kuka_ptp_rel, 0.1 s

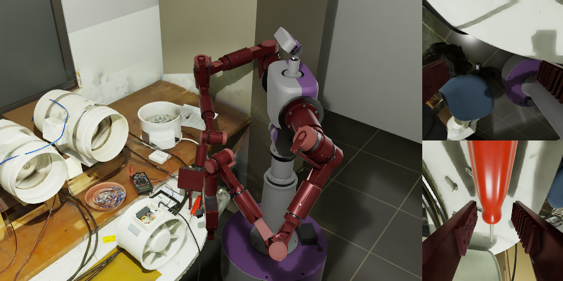R joints -7 114 -12 -66 -104 -56 26, 424 237 -4, 16 41 -90, -93 37 0, 36. L joints 50 63 -58 -115 -53 127 -50, 381 392 31, 2 -1 -100, -2 -100 1, 92. Camera 503 1560 1235, -9 -82 -56, -99 11 0

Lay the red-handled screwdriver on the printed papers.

R: PTP_REL {A1 -0.23, A2 0.06, A3 -0.07, A4 0.25, A5 -0.11, A6 0.05, A7 -0.12}
R: GRIP(35.3)
